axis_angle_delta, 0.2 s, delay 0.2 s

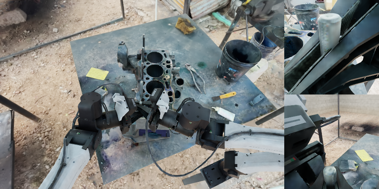R 288 -11 305, 75 66 -6, 66 -75 -1, 9. L 278 -26 262, -2 -97 -23, -100 2 1, 9. Camera 47 69 773, 50 -20 -84, -37 -93 0

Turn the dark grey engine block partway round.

right position: 0.5 1.5 3.3; rotation: 0.71 -0.68 -0.20 5.2; gripper: 0.0
left position: 1.6 3.0 2.3; rotation: -0.62 -0.78 0.08 2.9; gripper: 0.0
